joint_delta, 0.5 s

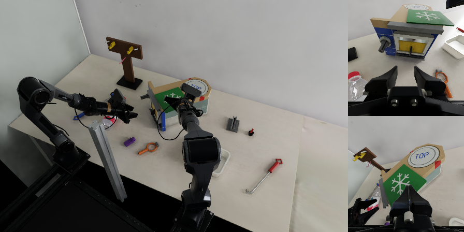R joints 31 84 -49 1 1 30, 368 -80 204, 73 42 -54, 20 -88 -42, 0. L joints -12 84 -22 37 -25 -25, 299 137 112, 66 -48 -58, -59 -81 1, 40. Camera -352 -370 993, 60 27 -75, 41 -91 0

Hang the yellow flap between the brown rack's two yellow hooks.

R481484664537292603500 L496612419580449497501
